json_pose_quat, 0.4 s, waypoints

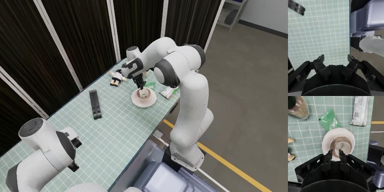R 490 -398 116, -18 0 -98, -98 2 18, 24. L 326 244 289, -3 3 -100, -100 2 3, 85. Camera -57 167 1049, 40 -45 -80, -75 -67 0
{"right": {"position": [0.490, -0.398, 0.116], "rotation": [0.064, 0.699, -0.710, -0.062], "gripper": 0.024}, "left": {"position": [0.326, 0.244, 0.289], "rotation": [0.000, 0.701, -0.713, -0.018], "gripper": 0.085}}

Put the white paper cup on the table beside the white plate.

{"right": {"position": [0.486, -0.399, 0.080], "rotation": [0.063, 0.699, -0.709, -0.067], "gripper": 0.022}}
